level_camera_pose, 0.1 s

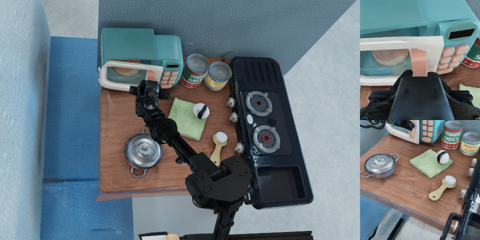R 103 800 456, 5 62 79, 100 -1 -5, 19. Camera 886, 20 89 41, 97 -22 0
R526700364505562579600499495019

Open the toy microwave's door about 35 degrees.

R523700358516562577598499481000
